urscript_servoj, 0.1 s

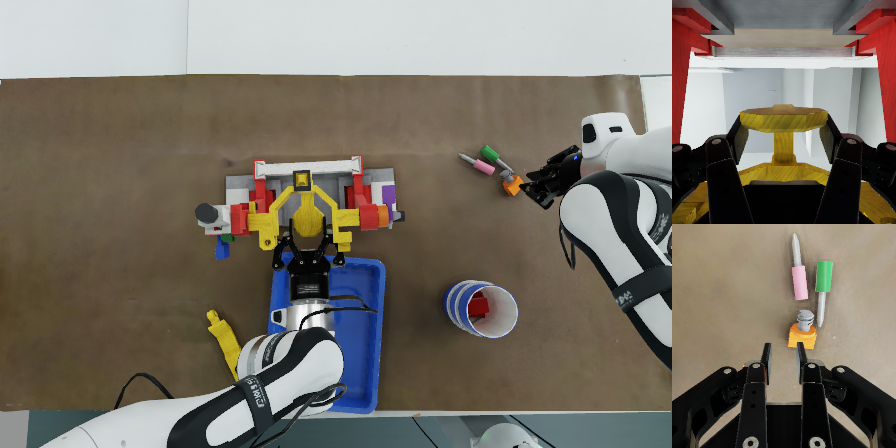R joints 2 12 -6 -111 15 129 -63, 630 -398 120, 11 18 -98, 79 -61 -2, 27. L joints 7 19 -59 -134 123 113 39, 551 61 123, 97 4 -23, -5 100 0, 64. Camera 459 2 858, 12 0 -99, -1 -100 0
servoj([0.0309, 0.2007, -0.0962, -1.9413, 0.2535, 2.2506, -1.0948]) # right
rq_move(177) # right
servoj([0.1147, 0.3260, -1.0339, -2.3309, 2.1507, 1.9717, 0.6849]) # left
rq_move(69) # left

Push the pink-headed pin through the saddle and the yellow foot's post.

servoj([0.0142, 0.3576, -0.0697, -1.8024, 0.3273, 2.2714, -1.2594]) # right
rq_move(186) # left
